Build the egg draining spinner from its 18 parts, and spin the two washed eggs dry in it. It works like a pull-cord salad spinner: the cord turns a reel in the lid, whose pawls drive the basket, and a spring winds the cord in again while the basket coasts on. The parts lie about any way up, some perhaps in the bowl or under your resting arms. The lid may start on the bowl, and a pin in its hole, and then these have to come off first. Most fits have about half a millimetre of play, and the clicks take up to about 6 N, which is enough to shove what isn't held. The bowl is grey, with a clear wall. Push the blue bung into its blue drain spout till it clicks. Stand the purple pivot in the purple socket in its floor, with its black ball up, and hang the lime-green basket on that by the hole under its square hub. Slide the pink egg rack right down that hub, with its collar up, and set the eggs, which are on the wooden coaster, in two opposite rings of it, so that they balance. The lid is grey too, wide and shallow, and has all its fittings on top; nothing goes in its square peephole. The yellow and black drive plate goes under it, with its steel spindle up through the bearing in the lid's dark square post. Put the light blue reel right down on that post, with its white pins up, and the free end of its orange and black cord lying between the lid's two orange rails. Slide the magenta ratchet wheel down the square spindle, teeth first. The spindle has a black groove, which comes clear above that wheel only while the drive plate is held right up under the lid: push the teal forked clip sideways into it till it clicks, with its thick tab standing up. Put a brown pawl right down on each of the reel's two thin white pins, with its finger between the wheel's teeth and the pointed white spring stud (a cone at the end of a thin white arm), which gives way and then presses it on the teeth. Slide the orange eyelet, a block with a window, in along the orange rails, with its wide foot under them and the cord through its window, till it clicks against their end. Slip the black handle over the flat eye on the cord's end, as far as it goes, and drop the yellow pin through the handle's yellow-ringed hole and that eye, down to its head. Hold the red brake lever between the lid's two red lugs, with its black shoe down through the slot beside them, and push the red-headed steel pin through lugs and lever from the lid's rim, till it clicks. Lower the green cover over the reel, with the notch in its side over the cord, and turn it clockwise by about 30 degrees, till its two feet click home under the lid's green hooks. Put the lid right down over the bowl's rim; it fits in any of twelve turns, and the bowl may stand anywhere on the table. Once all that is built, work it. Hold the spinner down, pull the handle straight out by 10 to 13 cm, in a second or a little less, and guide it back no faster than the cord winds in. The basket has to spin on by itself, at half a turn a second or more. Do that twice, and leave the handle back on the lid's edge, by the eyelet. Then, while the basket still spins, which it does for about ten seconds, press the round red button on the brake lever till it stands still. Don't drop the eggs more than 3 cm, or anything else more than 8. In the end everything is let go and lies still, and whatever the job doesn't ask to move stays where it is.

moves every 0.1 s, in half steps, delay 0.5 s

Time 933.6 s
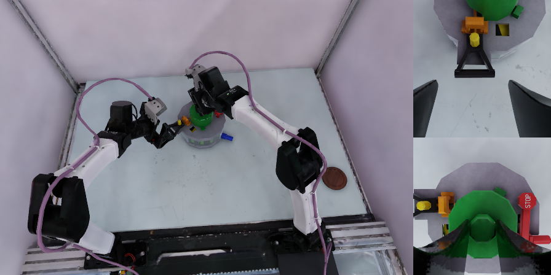C560 R488689391455569557579501561028 L458695373566550555564501423083

R536580427460500475490 L509522509
R536580427460500475490 L509512513
R538580427460500475490 L509508515
R538580427460500475490 L507506511
R538580427460500475490 L505506508
R536580427460500475490 L505508506
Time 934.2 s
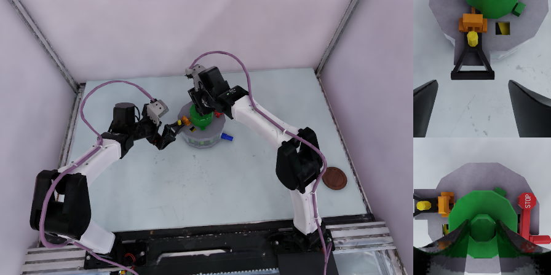C560 R488689391455569557579501561028 L460700373566551555564500423083

R536580427460500475490 L507512507
R536580427460500475490 L509514507
R536580427460500475490 L505510506
R536580427460500475490 L502502504
